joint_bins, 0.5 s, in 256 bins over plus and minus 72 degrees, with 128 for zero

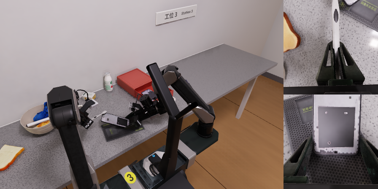R joints 45 129 -23 -79 7 -8, 280 -10 22, 48 71 -51, 83 -56 0, 73. L joints -16 99 -53 12 -16 57, 323 194 106, 33 -39 -86, -93 -31 -22, 10. Camera -393 373 800, 65 -47 -60, -59 -81 0

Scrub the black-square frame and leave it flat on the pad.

129 99 117 201 122 127 88 108 120 131 134 133 106 0
